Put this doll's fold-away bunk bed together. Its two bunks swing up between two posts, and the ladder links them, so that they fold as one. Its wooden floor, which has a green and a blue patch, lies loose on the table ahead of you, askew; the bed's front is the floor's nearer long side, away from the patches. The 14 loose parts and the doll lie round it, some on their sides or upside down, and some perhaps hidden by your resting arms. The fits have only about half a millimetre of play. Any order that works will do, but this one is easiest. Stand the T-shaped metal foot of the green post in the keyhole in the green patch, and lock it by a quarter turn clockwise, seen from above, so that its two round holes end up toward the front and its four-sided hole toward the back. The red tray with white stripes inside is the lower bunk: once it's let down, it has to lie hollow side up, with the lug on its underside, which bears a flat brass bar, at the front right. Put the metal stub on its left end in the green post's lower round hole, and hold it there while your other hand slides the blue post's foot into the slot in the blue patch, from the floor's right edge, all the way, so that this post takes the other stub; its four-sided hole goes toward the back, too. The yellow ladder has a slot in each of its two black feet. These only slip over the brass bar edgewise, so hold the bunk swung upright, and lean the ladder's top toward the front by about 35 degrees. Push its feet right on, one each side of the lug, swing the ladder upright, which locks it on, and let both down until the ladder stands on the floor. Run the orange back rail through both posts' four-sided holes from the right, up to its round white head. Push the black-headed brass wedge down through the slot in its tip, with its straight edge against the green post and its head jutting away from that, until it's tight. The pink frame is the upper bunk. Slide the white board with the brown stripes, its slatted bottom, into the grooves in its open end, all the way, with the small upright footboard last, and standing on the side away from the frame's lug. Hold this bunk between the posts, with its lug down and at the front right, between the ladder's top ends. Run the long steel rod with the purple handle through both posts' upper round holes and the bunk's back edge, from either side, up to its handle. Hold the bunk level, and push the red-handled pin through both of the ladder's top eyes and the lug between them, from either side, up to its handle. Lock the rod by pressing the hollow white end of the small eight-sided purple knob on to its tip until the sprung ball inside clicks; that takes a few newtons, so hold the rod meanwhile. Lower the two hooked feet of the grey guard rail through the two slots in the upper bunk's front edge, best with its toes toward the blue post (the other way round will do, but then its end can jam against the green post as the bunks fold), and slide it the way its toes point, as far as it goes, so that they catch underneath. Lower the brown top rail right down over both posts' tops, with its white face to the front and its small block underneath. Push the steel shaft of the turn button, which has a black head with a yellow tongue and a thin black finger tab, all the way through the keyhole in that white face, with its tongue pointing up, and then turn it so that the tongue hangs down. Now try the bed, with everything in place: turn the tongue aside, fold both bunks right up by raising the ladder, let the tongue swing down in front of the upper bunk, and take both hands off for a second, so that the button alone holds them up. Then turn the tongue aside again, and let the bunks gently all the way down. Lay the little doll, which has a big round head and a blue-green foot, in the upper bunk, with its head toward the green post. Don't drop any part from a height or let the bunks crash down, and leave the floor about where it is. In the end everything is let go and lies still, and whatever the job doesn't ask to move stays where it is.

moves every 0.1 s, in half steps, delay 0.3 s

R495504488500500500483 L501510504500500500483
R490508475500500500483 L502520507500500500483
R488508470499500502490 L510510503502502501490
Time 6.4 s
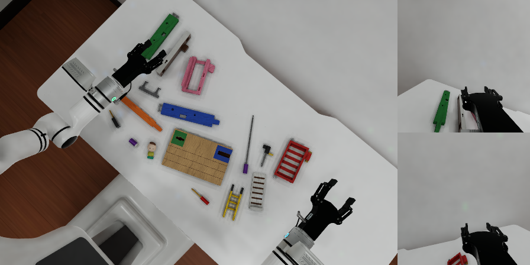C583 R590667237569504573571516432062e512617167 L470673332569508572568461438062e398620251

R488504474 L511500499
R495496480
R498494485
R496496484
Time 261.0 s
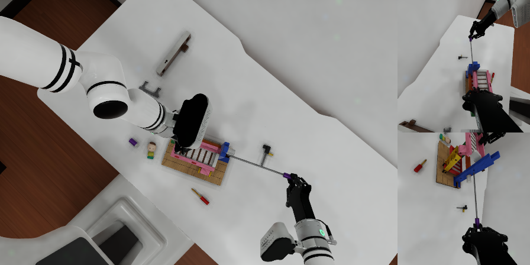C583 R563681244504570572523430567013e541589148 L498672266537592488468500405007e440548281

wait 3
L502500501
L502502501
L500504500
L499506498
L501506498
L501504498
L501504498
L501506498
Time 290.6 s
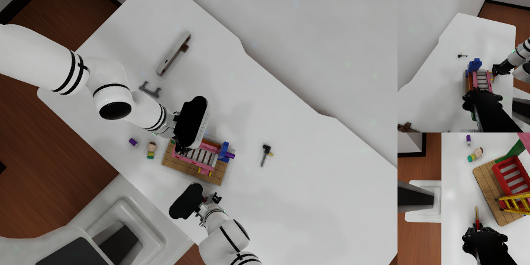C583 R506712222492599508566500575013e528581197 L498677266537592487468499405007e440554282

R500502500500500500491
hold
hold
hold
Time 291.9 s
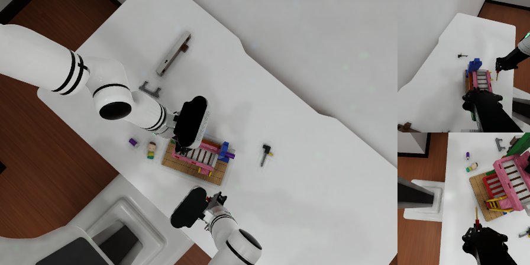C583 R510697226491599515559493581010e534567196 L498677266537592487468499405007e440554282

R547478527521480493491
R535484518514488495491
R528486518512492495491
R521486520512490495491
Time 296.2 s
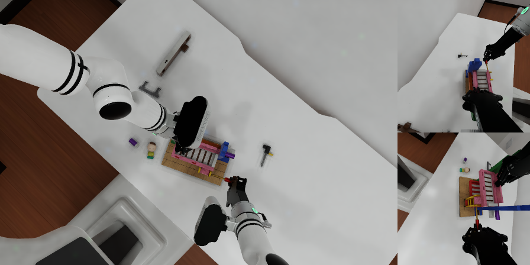C583 R523687240495591541529462588010e544568178 L498677266537592487468499405007e440554282

R497500503
R495500503
R495498503
R491500504
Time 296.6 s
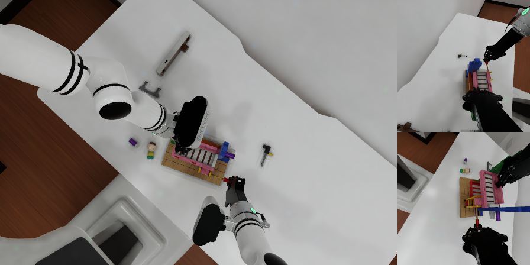C583 R522687240495591541529462588010e544569178 L498677266537592487468499405007e440554282

R490500506
R489500503
R489500501
R489500503
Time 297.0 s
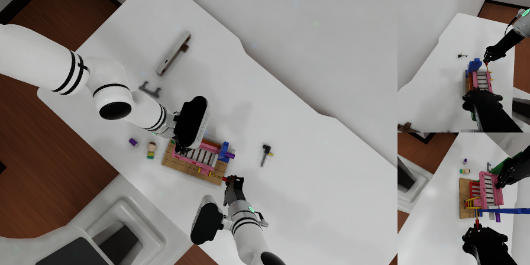C583 R521687241495591541529462588010e544569179 L498677266537592487468499405007e440554282

R491500504
R493500502
R496498501
hold
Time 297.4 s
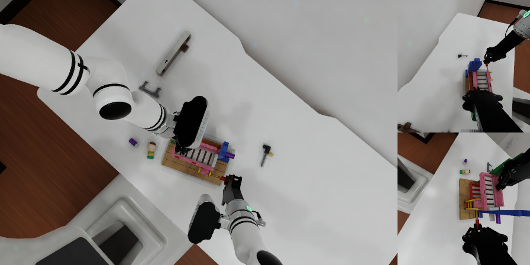C583 R520687241496591541529462588010e543570179 L498677266537592487468499405007e440554282

hold
hold
hold
hold
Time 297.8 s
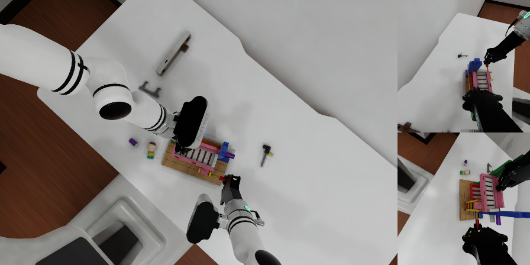C583 R519687242495591541529462588010e543570179 L498677266537592487468499405007e440554282

hold
R495500503
R493500504
R486500505
R484500506
R479500507
R482500505
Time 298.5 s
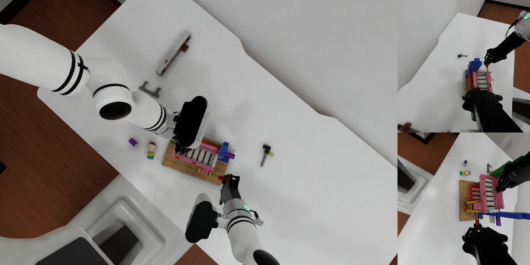C583 R519687242496591541529462588010e543570179 L498677266537592487468499405007e440554282

R486500505
R486500505
R486500507
R486500505
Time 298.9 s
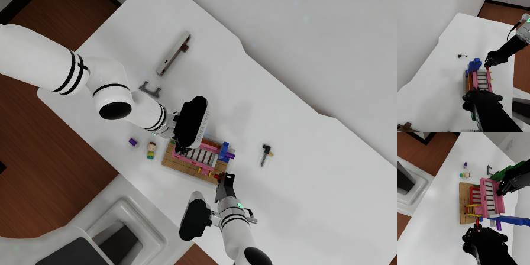C583 R515687243496591541529462588010e543572180 L498677266537592487468499405007e440554282

R488500505
R493500502
R495500503
R496500501
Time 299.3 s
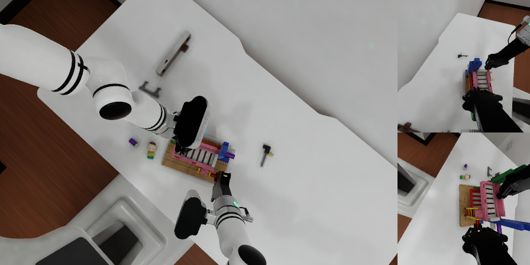C583 R513687244496591541530462588010e542573181 L498677266537592487468499405007e440554282

R496500501
R495500503
R495500503
R498500501
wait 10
R496500501500500500514 L500500500500500500514
R496500501500500500507 L500500500500500500507
hold
R506500500
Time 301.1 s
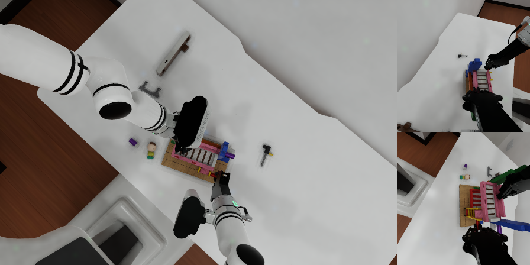C583 R513687244496591541530462588011e542573181 L498677266537592487468499405008e440554282

R506500500
R506500500
R504500499
R505480489500500500505 L493478504500500500505
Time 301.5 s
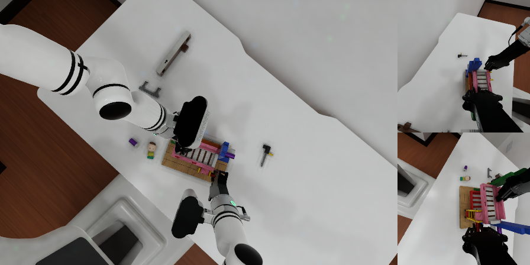C583 R512687244495591541529462588017e542572181 L498677266537592487468499405014e440553282

R503458480500500500505 L484458506500500500505
R517456490500500500496 L481438507498496499500
R530462504500500500495 L478432504496492499500
R535468508 L481434503496492499500
R541488524502500499493 L482434497492488500500
R550510538501500498493 L482430489488484499500
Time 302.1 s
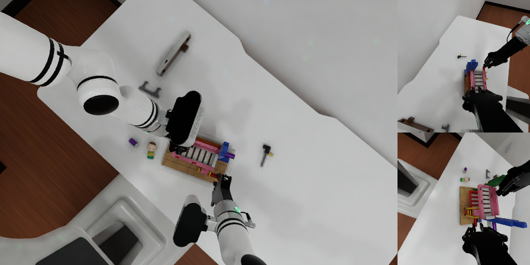C583 R514680242495591541529462588018e543566180 L495669266537592485469498405018e436546283

R550518545e469478562 L483428485488484499500
R523506537 L489454493492490500500
R519506536 L470476496489492501506
R529514537 L440488492484488504506
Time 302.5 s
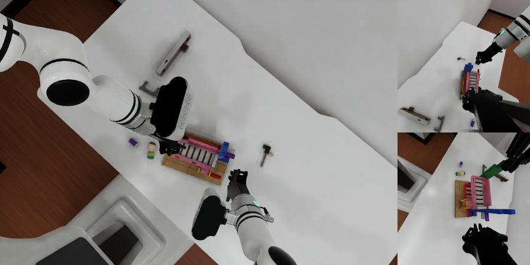C583 R524680246496591540529462588009e541560185 L491655264539590482478491403018e429536284

R524506535 L447496498488490505500
R490498530504496499491e488506515 L462520508495500503500
R479504515502498501491e499510502 L463546515499506504500
R485508510 L450562515498508506500
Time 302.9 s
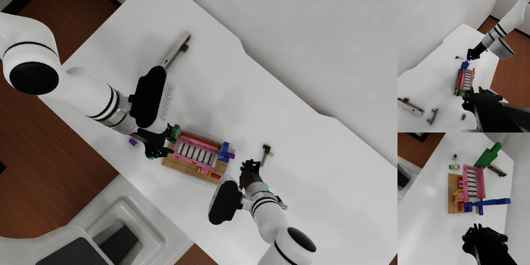C583 R531682252497591540530462588009e534557196 L484650262539589477485482403023e420533287

R490506508 L469540506499506504500
R493500504 L467540508500506506500
L459550512505512505500
L449560511506514508500
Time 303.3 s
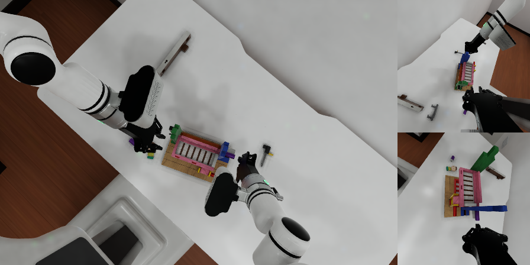C583 R528683256496591542529461587000e531558199 L477658264537590475480481404024e416539290

L467540506503508505500
L469538506505510504505e498526506
L458550511511516505505
L447558511511520507500
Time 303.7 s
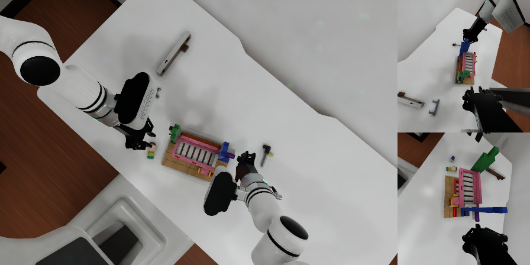C583 R528683256496591542529461587000e531558200 L469667266531592475473483405024e415545292

L470534504507512504500
L469536506507512504500
L461546508511522505500
L452550508511520505500
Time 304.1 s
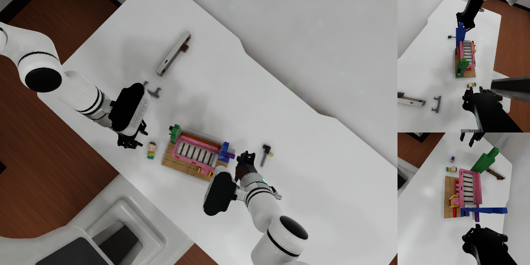C583 R528683256496591542529461587000e531558200 L461676268526594478464488408028e416550293

L455550504512522503500
L457554507512522503500
L459552505509522505500
L477532502505512504500
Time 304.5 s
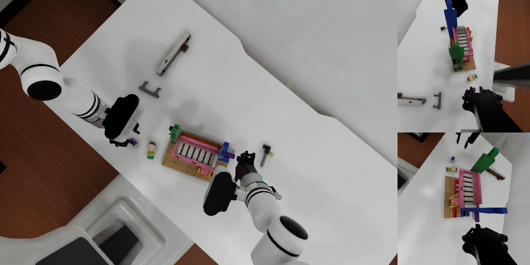C583 R528683256496591542529461587000e531558200 L454685270520596482452494413028e420554293

L482528499504508501500
L485530502504510501500
L481532501501510502500
L484526500502508501500
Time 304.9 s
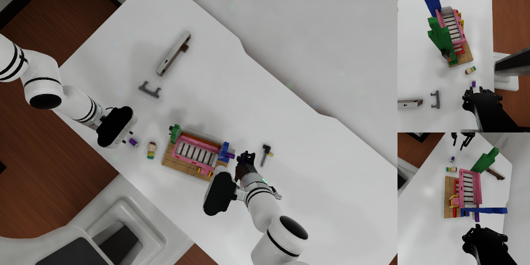C583 R528683256496591542529461587000e531558200 L447693271517598486442498419028e424559292

L486520498
L494516498
L498516499
L501516496e510514494
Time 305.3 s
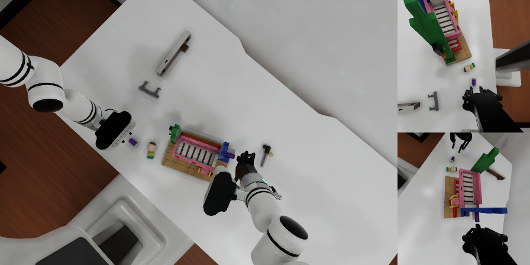C583 R528683256496591542529461587000e531558200 L444699272516598487437500422028e424564291

L499516496e510514494
L499516498
L498512499
L496506499
